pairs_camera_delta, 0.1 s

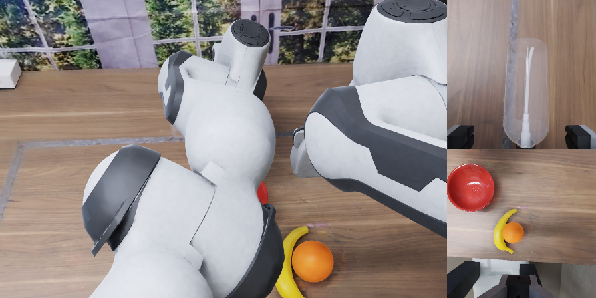R 194 44 686, 2 65 76, 100 -8 4, 0. L -9 -89 1069, -20 39 90, -8 -92 38, 76. Camera 869, 0 -64 -76

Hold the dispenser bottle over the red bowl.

R: position x=+0 y=+0 z=+0 | L: position x=-1 y=+0 z=+4 rotation rx=+0.0 ry=-0.1 rz=+0.0 grip=+2
